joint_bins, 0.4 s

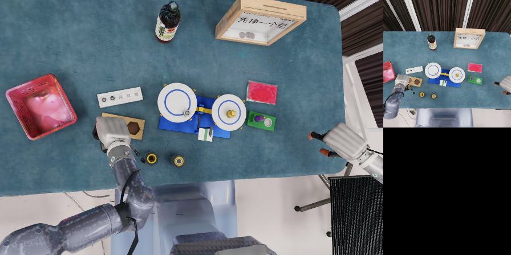R joints 49 -55 -39 -76 -98 82 17, 324 -376 150, -18 18 -97, 72 70 0, 49, tips -15 90 130, -26 137 140, -29 76 89, -43 78 74, -58 79 61. L joints -49 -75 -26 -113 -22 70 91, 343 277 70, -37 -3 -93, 93 4 -37, 41, tips 7 91 125, 26 126 144, 23 80 76, 40 82 68, 57 81 60. Camera 350 246 894, 5 -25 -97, -3 -97 25

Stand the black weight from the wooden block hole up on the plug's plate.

128 128 128 128 128 128 128 130 128 128 128 128 129 128 128 128 128 128 128 128 128 128 128 153 158 101 140 118 46 124 0 128 128 128 128 128 128 128 128 128 128 128 128 128 128 128
